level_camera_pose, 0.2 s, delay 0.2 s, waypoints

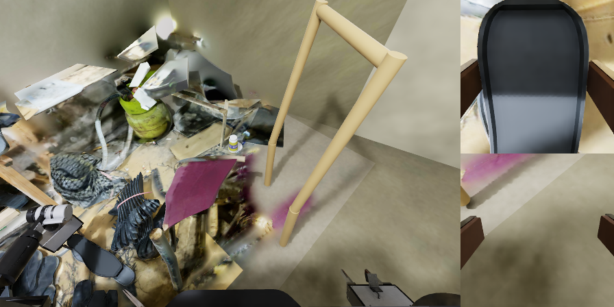R 409 816 184, 1 68 74, 100 0 -1, 74. L -704 988 357, -8 100 5, 47 -1 88, 60. Base. Camera 1043, -1 75 66, 100 1 0
R602704296501568574600500499074 L324747339492600505547499588060 B500500500

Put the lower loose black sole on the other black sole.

L324747339492600505548499588074
